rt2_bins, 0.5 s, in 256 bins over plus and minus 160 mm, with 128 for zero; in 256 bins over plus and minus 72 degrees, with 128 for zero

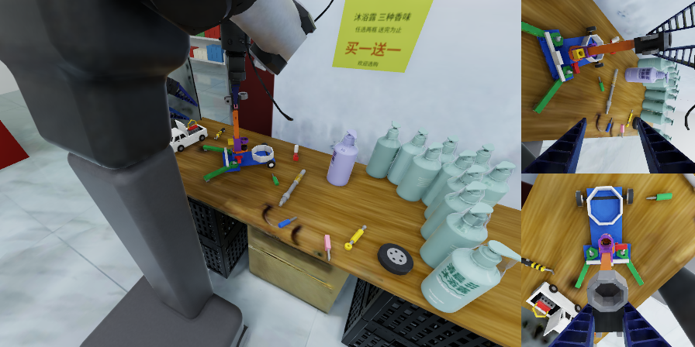R 379 -22 272, 1 -1 -100, -80 -60 0, 28. L 237 60 273, 53 -62 -57, 20 -57 80, 59. Camera -279 -440 585, 69 33 -64, 44 -90 1

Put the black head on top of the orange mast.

0 128 132 126 128 129 128 255 128 128 128 128 128 128 107
